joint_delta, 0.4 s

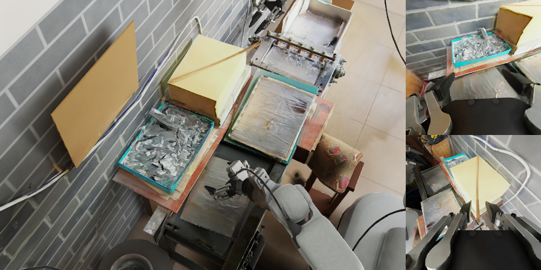R joints 15 37 -45 55 40 -24 -65, 670 -292 285, 35 57 -74, 85 -53 -1, 35. L joints 57 -52 -8 -111 -48 41 -20, 559 193 152, 77 -18 -61, -23 -97 0, 100. Camera 338 692 1301, 24 -45 -86, -88 -48 0

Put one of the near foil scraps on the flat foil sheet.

R510486501509498496490501 L066549892762218505463500
